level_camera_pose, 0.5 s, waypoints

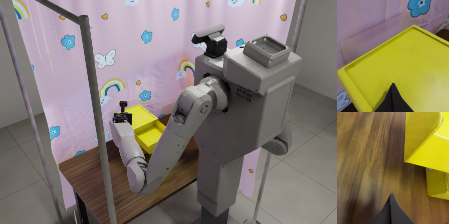R 86 1241 1528, -70 60 -38, -66 -35 67, 0. L -253 1146 1627, 9 43 90, 100 0 -10, 0. Camera 1379, 0 56 83, 100 0 0
R521810632430560462434465567000 L437786657509543590600500490000

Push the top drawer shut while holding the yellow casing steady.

R515802619422531446438474574000 L437787657509543590599500490000
